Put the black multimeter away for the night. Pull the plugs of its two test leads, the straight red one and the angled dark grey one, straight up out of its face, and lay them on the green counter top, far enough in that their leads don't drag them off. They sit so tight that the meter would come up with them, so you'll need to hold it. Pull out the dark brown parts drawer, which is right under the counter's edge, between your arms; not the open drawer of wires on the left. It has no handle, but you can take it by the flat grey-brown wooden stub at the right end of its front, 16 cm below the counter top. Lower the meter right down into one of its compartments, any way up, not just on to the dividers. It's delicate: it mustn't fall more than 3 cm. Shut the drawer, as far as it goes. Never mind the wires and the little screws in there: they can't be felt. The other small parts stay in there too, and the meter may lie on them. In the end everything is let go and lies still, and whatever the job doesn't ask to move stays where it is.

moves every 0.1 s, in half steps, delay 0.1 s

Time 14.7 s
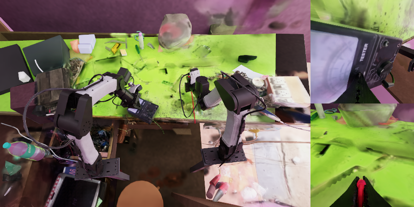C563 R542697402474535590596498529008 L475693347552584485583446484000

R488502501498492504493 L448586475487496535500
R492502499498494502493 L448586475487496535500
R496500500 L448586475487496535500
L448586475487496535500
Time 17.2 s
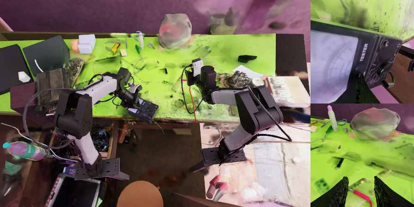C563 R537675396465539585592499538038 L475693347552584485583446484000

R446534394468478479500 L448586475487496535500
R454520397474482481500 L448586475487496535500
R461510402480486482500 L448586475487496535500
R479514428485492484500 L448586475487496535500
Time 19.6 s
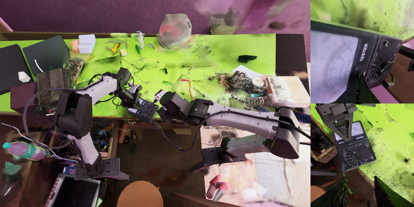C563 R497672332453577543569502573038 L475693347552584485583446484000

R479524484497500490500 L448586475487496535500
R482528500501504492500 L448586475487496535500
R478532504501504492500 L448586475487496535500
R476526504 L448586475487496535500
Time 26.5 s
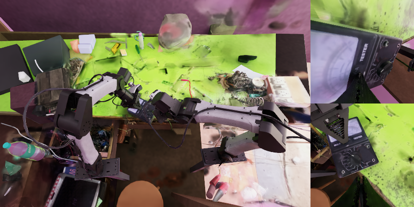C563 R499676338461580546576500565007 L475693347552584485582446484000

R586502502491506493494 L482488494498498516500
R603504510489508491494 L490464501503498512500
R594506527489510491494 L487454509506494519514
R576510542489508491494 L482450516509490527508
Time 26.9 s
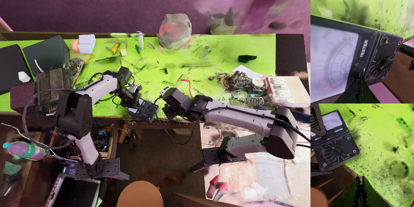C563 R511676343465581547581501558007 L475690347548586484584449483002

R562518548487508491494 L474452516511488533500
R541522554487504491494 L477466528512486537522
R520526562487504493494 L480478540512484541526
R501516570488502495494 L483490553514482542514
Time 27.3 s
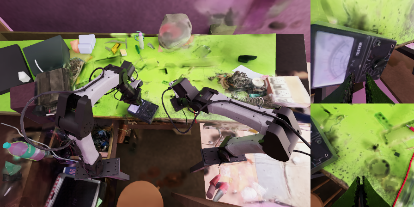C563 R520681354474585545586499551007 L475684351537592490591462482031

R493498552 L482508538507484535500
R488492557498500504494 L478524538502484536527
R488494565498502504494 L478526544504482539527
R488500585498506502494 L484520559508482541515
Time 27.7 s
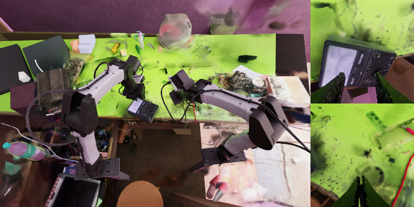C563 R520683362477587543588499548007 L475684356527596494595473485051

R490496563 L484514545509484533500
R490494563500502504494 L480520538509484535526
R491494569498502504494 L476526536508484537526
R489500589498506504494 L481530546510484541514
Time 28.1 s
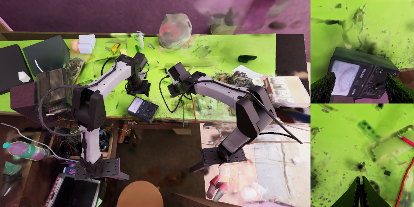C563 R519685373480588543590498544007 L477685363515599498598485487077

R496502562 L480526536507486533500
R497514550496502502494 L477542526506488525500
R497520554496502502494 L472556519504488519500
R496524564 L476564520505490515500
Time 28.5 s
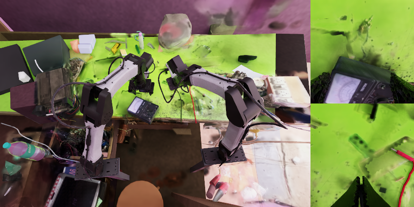C563 R518689385483589543592498539007 L477689367504600500599496490084

R498532558 L479572514505490513500
R500528544 L481564510507492511500
R500500500500500500494 L500500500500500500500
R500500500 L500500500
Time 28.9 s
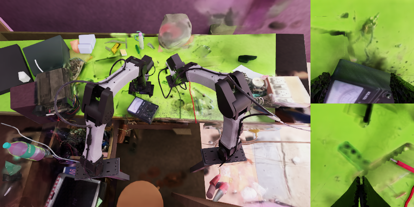C563 R519695390486590542593498537007 L476693366503600499599497490084

R498492498
R502492500 L498506502
R504494498 L496506502
R504494496 L496506502
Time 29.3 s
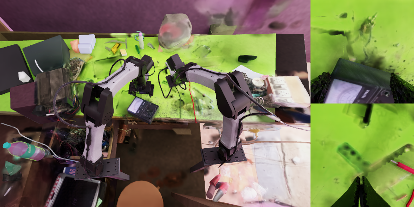C563 R519696391485590542593498537007 L477693366504600499599496490084

R504494496 L496506502
R501498506 L491504513502498504500
R500502518500498504494 L486498523503496506500
R497506528499496506494 L478498536507492511500
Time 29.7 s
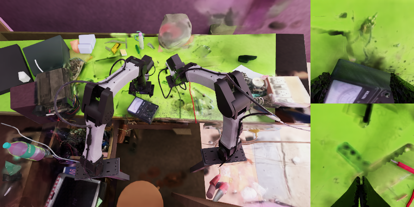C563 R519696391485590542593498537007 L477693367503600499599496490084

R494510536501496506494 L472500543507490513500
R493510533501496506494 L469520533507492513500
R489504525502496504494 L468538521505492511500
R488498517502496504532 L471552509503494508500
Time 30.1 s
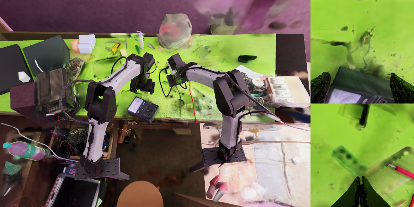C563 R520698393485590542593498537007 L477694371501600500600499491084

R490494517502496504532 L479562508505494507500
R491482511500496504528 L484546502508494505500
R491468507500496504506 L487532493510494503500
R494454499500496502512 L491514487512494503500
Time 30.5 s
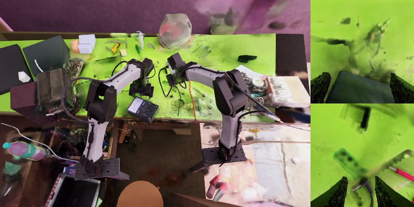C563 R518695395483588544593499537043 L475703367499600495600501491084

R501452488496498500509 L493496491514494501500
R504448480494498499505 L498476498518494500500
R504452480 L498476500516496500500
R504448480496498500509 L498476498514496499500
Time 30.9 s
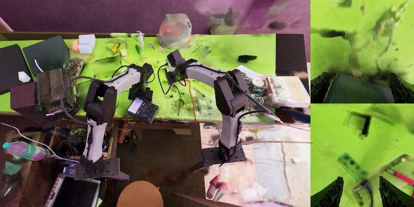C563 R518693395483589543593499538051 L474705364498600496600502492084

R502446480498498500509 L496476500514496499500
R500444482 L496476498514496499500
R502444482 L496476496514496501500
R502446482 L498476496512496501500
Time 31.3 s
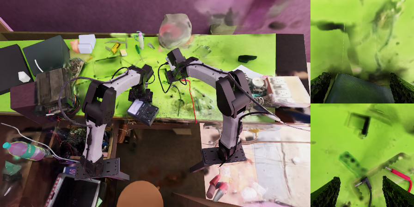C563 R518690395484589542593499538060 L474705362498600496600501492084

R502448482 L498476498512496501500
R502448482 L496476498512496499500
R502452484 L496476500512496499500
R502456484 L496476502512496499500
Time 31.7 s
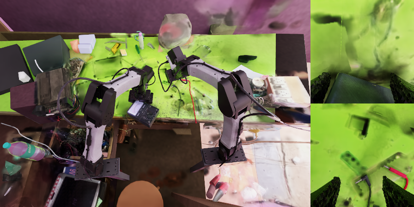C563 R518687394484589542593499538060 L474705361498600496600502492084

R501462486 L495476506512496499500
R501464486 L495476506512496499500
R501464486 L495476506512496499500
R499464488 L495476506512496499500
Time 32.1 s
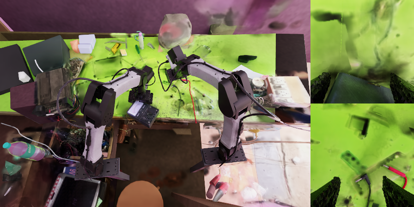C563 R519686394484589542593499538060 L474705360498600497600502492084

R499468490 L497478508512496501500
R499480492 L499484510508498501500
R499496492 L499494510506498501500
R499508494 L499502506
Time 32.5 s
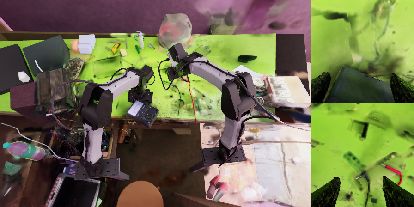C563 R519681393483589543593500538060 L474702361498600501600502493084

R498508496 L499502506
R498506498
R498506500
R498506500
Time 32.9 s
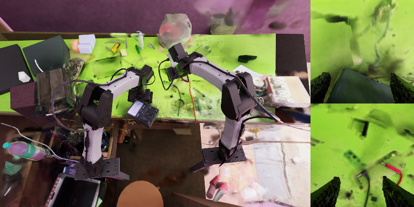C563 R519681393483589543593499538060 L474702361498600502600502494084

R498506500
R500506500
R500506500
R500506502
R500506502
R500506500
R500506502
R500506500
R500506500
R500504500
R500506502
R500506502
R500504500 L501486510
R500504500 L502472522
R500504500 L502426522
R500504500 L501390512
R500504500 L496404480500510504494
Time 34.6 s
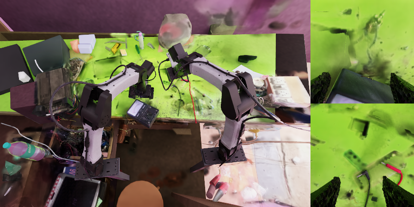C563 R519681393483589543592499538060 L477692367501600508600499494084

R500504500 L497428451503520506494
R500504500 L501460430511530507495
R500504500 L513472429522540504500
R500504500 L524482438532544501500
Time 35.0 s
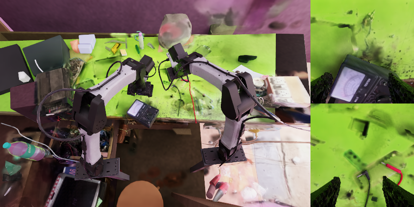C563 R519681393483589543592499538060 L476683357500599511599502484078

R500504500 L534484459541544496500
R500504500 L539484472545544492500
L543482476547544491500
L544480478547544491495
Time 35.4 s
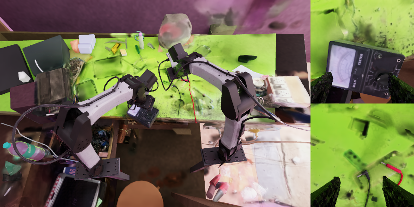C563 R519681392483589542592499538060 L479683345506597525593504462078

L546478478549544491495
L549478477549544491500
L549476475549544491500
L551474475549544489500
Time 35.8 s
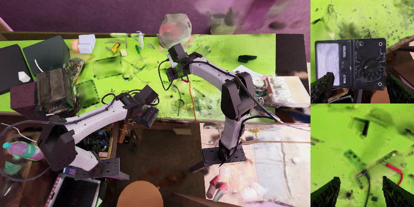C563 R519682392483589542592499538060 L483683336516590540582511443074

L551472477549542489500
L551472477550542487495
L553472475550542487495
L553474475550542487500
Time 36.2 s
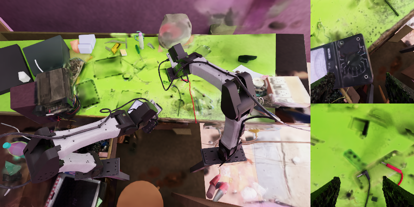C563 R519682392483589542593499538060 L488683328529581551567521429070

L553476477550542485500
L552478479550542485500
L554480479550542483500
L561484474549540489500
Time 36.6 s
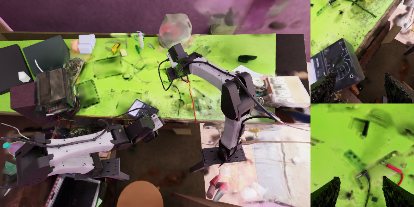C563 R519682393483589542593499538060 L492686320543571556550533420070

L566490466549540493500
L568502466546536499500
L561522468542530504500
L550524481536520506500
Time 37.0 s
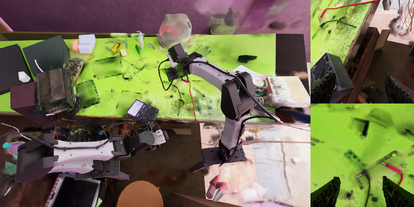C563 R519682393483589542593499538060 L498691312553563557530549418070

L548528485534518505500
L550532487534518503500
L546538484532518503500
L546546486532520505500
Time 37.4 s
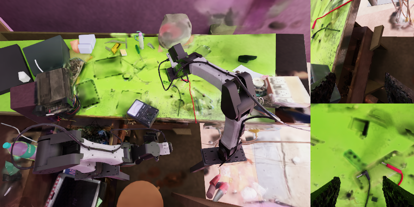C563 R519682393483589542593499538060 L502702307553561558514562423070

L551542489534522503500
L551536493530520501500
L554538499532518501500
L562538506534514499500
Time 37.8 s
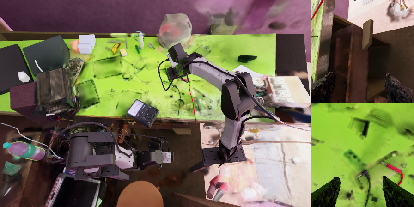C563 R519682393483589542593499538060 L506713305554560559498571430070

L567542511534512499500
L574538521535510495500
L573534531537506494500
L571538537537502494500
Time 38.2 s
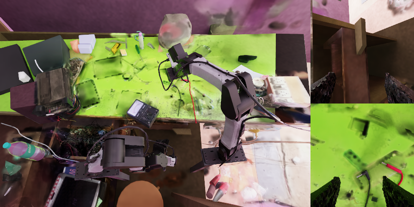C563 R519682393483589542593499538060 L512725306554555564488580441070

L553524531531500493500
L549524535531500495500
L548532541530500497500
L552550547534498499500
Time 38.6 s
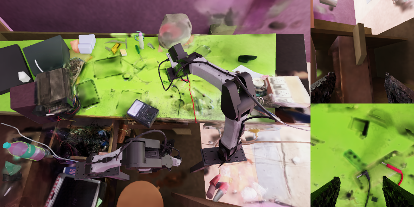C563 R519682393483589542593499538060 L520733310555547569485587453070

L534540542528498501500
L530538545528498501500
L535534550530498501500
L541542554530498501500
